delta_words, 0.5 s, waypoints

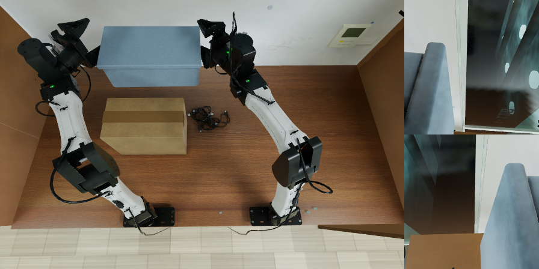R 2 493 539, -61 3 79, 0 100 -4, 94. L -343 484 532, 46 1 89, -4 -100 3, 94. Camera 902, 0 93 37, 100 0 0

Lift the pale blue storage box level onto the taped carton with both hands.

R left 6 up 4 near 10 tipaway 1 ccw 2 L right 8 up 1 near 4 cw 2
